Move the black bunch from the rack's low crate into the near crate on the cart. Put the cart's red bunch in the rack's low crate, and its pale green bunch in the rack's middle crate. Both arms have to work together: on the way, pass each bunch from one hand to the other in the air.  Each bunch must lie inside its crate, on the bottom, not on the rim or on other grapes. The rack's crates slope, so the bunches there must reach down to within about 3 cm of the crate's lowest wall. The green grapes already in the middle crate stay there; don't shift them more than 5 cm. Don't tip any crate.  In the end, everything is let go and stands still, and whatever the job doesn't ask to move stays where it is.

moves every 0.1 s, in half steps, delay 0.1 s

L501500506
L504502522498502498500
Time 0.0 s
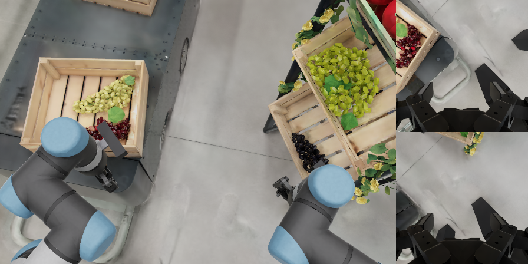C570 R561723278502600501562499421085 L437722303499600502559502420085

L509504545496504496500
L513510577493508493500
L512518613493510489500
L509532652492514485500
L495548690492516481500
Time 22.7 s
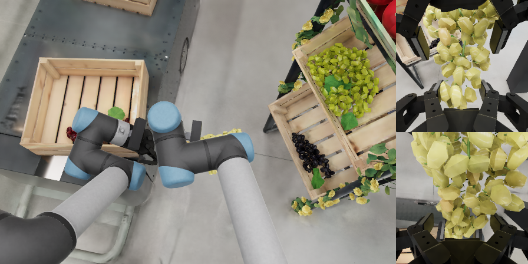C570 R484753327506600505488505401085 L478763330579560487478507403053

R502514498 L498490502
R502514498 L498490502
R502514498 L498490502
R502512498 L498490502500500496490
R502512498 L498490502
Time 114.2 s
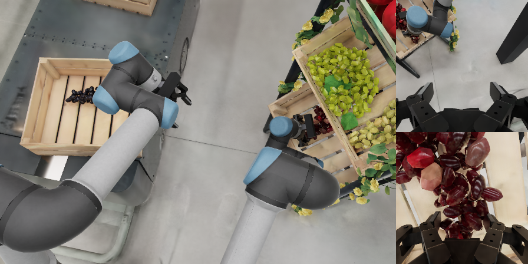C570 R619841377559578522512518402063 L489754357554579471454499411085

R506510503
R506508503
R506508503
R504508504
R504508504
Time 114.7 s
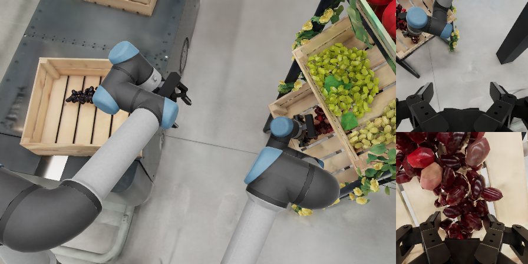C570 R620843377559578522512518402063 L489754357554579471454499411085

R504506504
R504506502500498498490
R504506502
R504506502
R504506502
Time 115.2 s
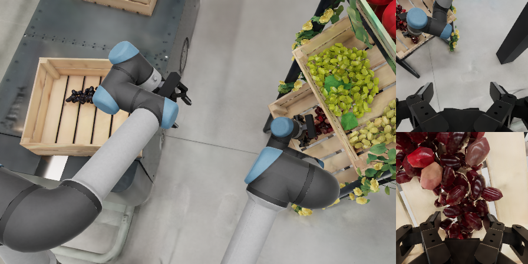C570 R620844377559578522513518402063 L489754357554579471454499411085

R504506504
R504506502
R504504502
R502504502
hold
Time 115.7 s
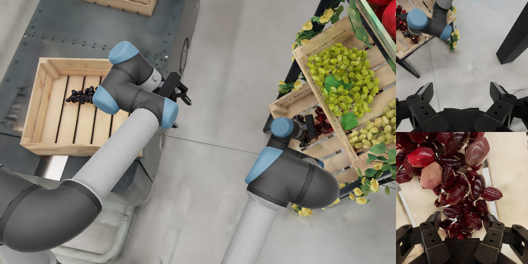C570 R621845378559578522513518402063 L489754357554579471454499411085

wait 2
R500498500500500500520
R498496498500500500520
R492486497500500500520
R485478494500500500520
R479468492500500500514
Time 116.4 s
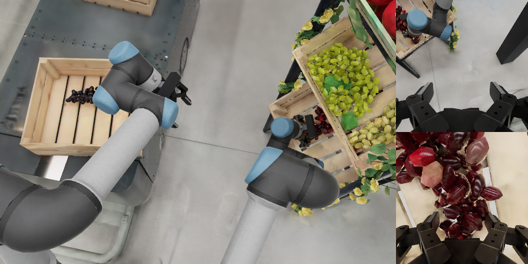C570 R621845378559578522513517402075 L489754357554579471454499411085

R473462491
R469458491
R467456490
R471462491
R471462491
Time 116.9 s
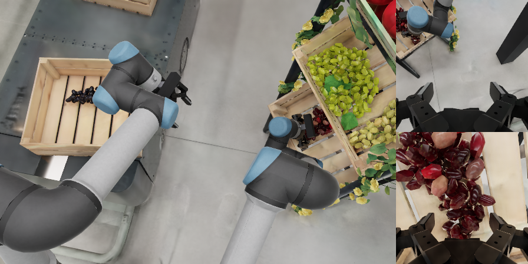C570 R618840376559577522513518402082 L489754357554579471454499411085

R471462491
R469460489
R467458490
R467456490
R465456490
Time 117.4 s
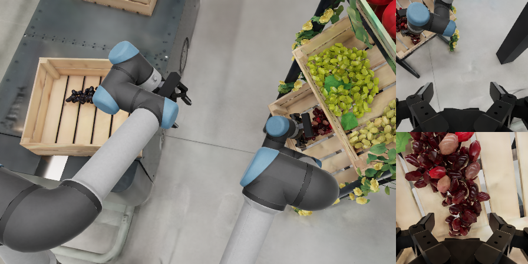C570 R614835375559577522513518402082 L489754357554579471454499411085

R469458489
R469458489
R469458489
R467458490
R467458490
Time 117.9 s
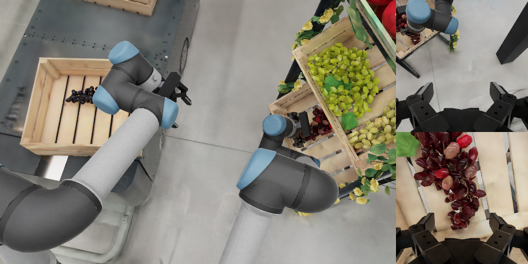C570 R610829373559577522513518402082 L489754357554579471454499411085

R465456490
R464456488
R469460489
R475468491
R481478494
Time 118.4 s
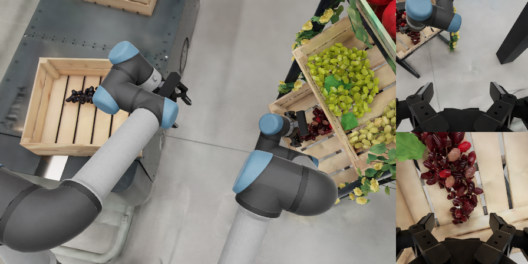C570 R606823372559577522513518402082 L489754357554579471454499411085

R487486495
R492492497
R494494499
R494494499
R496496498
R496496498
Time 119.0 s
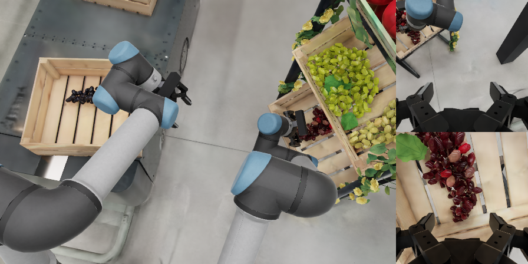C570 R604822372559577522513518402082 L489754357554579471454499411085

hold
hold
hold
hold
hold
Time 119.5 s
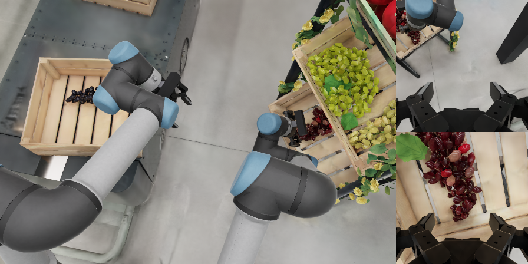C570 R603821371559578522513517402082 L489754357554579471454499411085

hold
hold
hold
hold
hold
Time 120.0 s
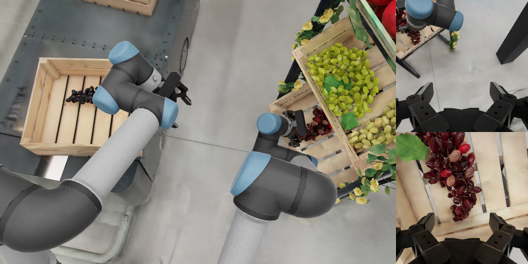C570 R603821371559578522513517402082 L489754357554579471454499411085

hold
hold
hold
hold
hold
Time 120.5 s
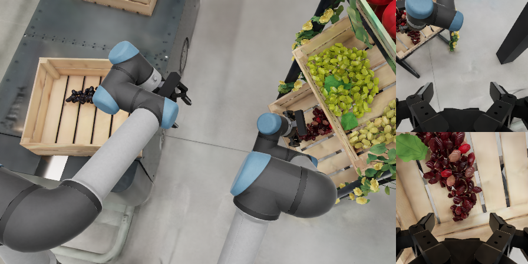C570 R603821371559578522513517402082 L489754357554579471454499411085

done
